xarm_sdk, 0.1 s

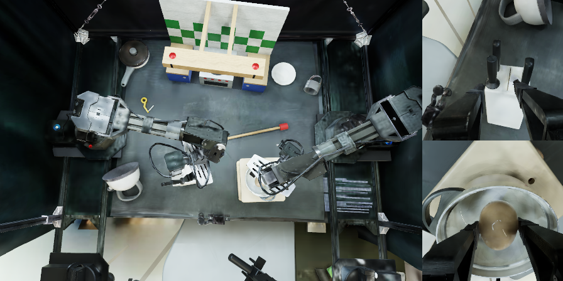R -169 -141 153, -1 -1 -100, -63 -77 1, 41. L -159 120 202, -35 56 -75, 91 40 -13, 31. Camera -200 22 1029, 18 1 -98, 2 -100 -1
right.set_servo_cartesian([-168.6, -141.2, 153.4, 179.5, 0.1, -39.3])
right.set_gripper_position(547)
left.set_servo_cartesian([-159.1, 119.8, 201.8, -170.3, -40.4, 107.4])
left.set_gripper_position(413)

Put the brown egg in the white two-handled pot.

right.set_servo_cartesian([-167.6, -140.6, 143.5, 179.5, -0.5, -39.5])
right.set_gripper_position(0)
left.set_servo_cartesian([-159.2, 122.1, 211.6, -169.1, -39.3, 106.1])
left.set_gripper_position(404)
